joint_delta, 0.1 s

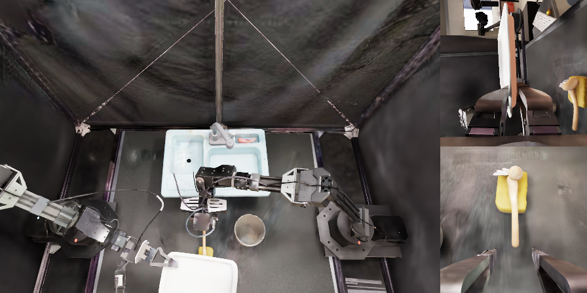R joints -12 41 -25 -151 -83 74, 4 45 76, -50 -1 -86, 0 100 -1, 40. L joints -22 -19 68 -1 -38 88, -132 120 196, -34 -92 -19, 6 18 -98, 4. Camera -174 3 1055, 44 -1 -90, 1 -100 1

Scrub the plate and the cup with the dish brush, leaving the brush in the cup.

R502500506501508498501 L500500500500500500496
